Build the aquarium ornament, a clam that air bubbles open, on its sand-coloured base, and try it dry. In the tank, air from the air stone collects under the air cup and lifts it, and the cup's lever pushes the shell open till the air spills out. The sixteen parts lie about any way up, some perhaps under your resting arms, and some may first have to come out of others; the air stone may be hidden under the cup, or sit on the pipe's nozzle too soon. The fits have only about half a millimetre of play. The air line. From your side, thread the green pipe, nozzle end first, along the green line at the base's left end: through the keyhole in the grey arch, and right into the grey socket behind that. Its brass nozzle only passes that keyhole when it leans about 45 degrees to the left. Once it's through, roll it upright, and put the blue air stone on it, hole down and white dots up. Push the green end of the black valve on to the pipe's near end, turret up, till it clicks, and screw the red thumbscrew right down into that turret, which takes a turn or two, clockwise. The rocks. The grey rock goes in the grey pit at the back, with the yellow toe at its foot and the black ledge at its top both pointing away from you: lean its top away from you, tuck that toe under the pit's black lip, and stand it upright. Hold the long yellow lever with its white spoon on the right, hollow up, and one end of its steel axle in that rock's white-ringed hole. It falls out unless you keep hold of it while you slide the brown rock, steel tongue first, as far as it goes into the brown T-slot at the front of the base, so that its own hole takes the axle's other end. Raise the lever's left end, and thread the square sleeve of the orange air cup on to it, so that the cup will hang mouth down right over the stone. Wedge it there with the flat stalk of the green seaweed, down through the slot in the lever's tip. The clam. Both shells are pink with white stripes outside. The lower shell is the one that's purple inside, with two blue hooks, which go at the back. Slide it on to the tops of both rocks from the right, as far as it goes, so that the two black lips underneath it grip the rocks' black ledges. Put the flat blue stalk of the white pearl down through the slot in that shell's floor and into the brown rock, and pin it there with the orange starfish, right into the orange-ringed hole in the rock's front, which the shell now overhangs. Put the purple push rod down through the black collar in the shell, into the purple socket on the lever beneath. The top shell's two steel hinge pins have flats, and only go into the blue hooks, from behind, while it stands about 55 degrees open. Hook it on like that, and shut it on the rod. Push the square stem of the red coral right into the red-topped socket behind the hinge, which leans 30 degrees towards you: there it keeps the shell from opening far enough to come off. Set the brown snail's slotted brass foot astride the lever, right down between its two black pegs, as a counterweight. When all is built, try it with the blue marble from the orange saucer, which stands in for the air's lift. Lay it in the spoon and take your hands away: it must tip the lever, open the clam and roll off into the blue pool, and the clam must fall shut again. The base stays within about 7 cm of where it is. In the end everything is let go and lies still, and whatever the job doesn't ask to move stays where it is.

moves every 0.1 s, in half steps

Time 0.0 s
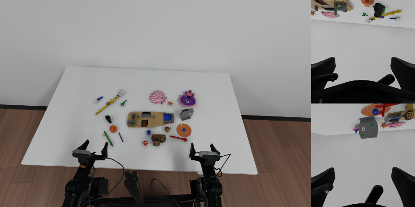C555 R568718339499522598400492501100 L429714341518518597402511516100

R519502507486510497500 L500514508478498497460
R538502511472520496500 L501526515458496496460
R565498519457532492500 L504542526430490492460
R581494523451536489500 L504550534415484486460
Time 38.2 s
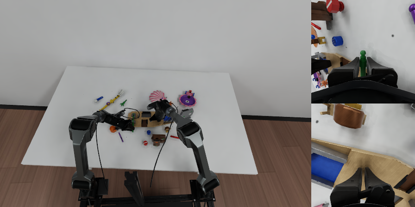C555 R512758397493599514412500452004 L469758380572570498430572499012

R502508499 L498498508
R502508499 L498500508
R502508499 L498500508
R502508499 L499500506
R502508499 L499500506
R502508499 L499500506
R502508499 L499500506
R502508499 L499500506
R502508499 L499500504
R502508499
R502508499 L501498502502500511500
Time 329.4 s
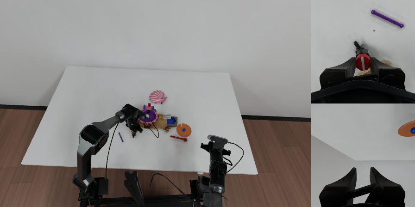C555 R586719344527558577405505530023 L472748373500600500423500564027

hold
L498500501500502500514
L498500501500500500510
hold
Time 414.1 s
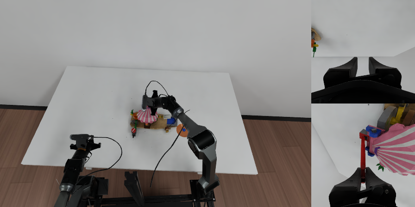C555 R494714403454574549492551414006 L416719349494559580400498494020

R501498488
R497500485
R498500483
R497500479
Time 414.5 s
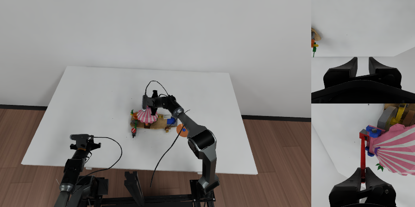C555 R494714402454575548493551414006 L416719349494559580400498494020

R500504484
R501508488
R503508495
R504510499
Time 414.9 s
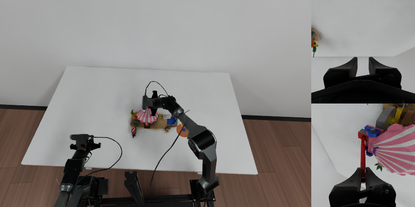C555 R493714402454575548493551414006 L416719349494559580400498494020

R504510499
R502510499
R502510499
R502510499
R503510497
R503510497
R502510499
R502508499
R505504497
R507500496499498498500
R509502496
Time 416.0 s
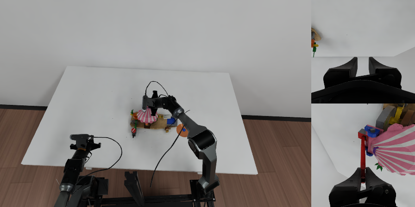C555 R493714402453574548493551414006 L416719349494559580400498494020

R511504498
R508508500
R508510502
R508510502
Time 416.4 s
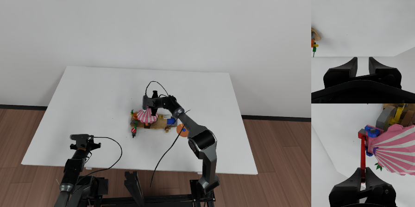C555 R494714402453574547494551414006 L416719349494559580400498494020

R508510502
R508510502
R508510502
R508510502
R508510502
R508510502
R508510502
R505508497
R502504492
R500502490
R501500488
R499502485
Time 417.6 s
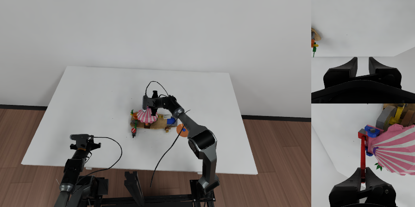C555 R493714402453574547494551414006 L416719349494559580400498494020

R499504485
R500506484
R498506481
R501510486
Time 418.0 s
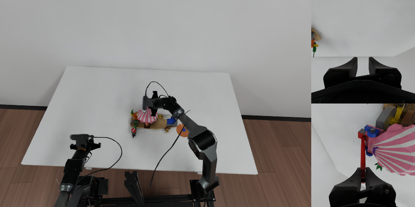C555 R493714402453574548494552415006 L416719349494559580400498494020

R504512493
R503512495
R505514497
R504514499
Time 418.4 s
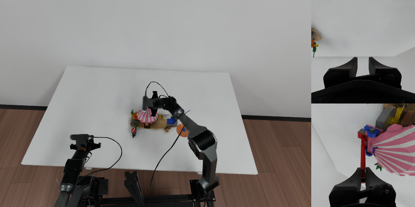C555 R493715401453574548494552415006 L416719349494559580400498494020

R506514499
R506514499
R504514499
R504514499
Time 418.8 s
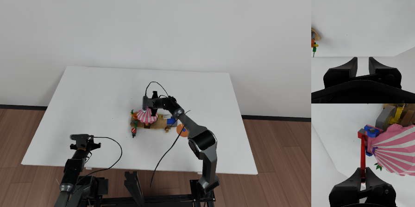C555 R493715402453574548494552415006 L416719349494559580400498494020

R504514499
R506514499
R506514499
R506514499
R504514499
R504510499
R506504499
R504498499
R504494499
R501492494
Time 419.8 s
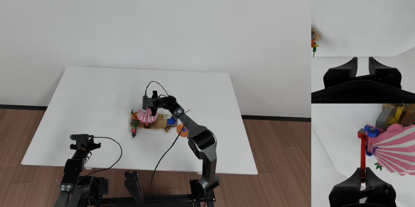C555 R493714402453574547494551414006 L416719349494559580400498494020

R498488489
R501490488
R501492488
R501490488
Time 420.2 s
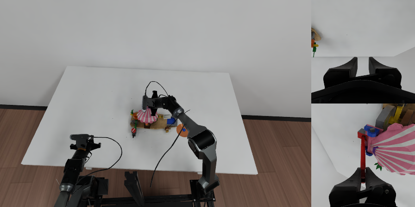C555 R493714402453575547494550414006 L416719349494559580400498494020

R501490488
R501492488
R501492488
R500492490
R497488493
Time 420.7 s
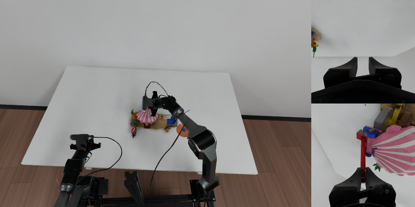C555 R494715401454576547494550413006 L416719349494559580400498494020

R497488493
R497490495
R497492497
R498494500
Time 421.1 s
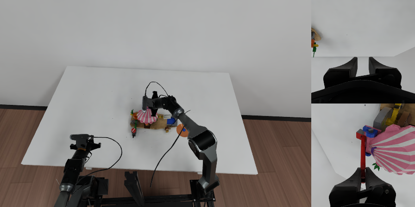C555 R494714400454576546495550413006 L416719349494559580400498494020

R498494500
R498496501
R498496501
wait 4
R500502502
R500506502500504500500
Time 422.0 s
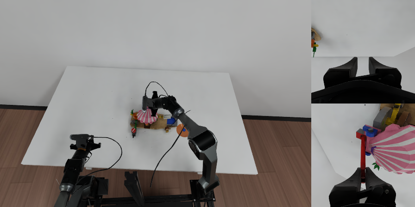C555 R494714400454576546495550413006 L416719349494559580400498494020

R501508504
R504510509
R506512510
R504516509
R504518511
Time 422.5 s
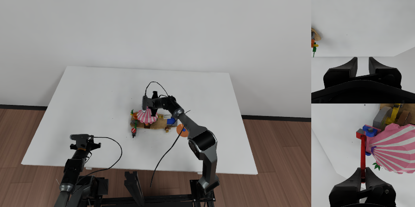C555 R494714400454576547493550413006 L416719349494559580400498494020

R505520514
R505518512
R504514511
R504512509
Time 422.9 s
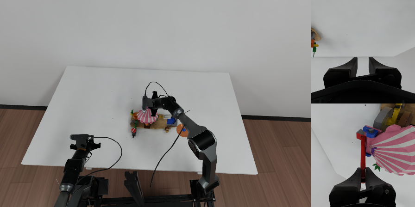C555 R494715401454576547494550414006 L416719349494559580400498494020

R506512510
R506512510
R504512509
R504512507
R505510505
R503504503
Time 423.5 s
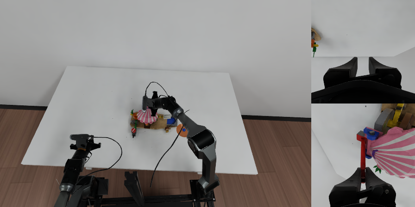C555 R494716402455576547494550414006 L416719349494559580400498494020

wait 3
R502502500
R501504502
R499508506500498500500
R496510507
R496508507
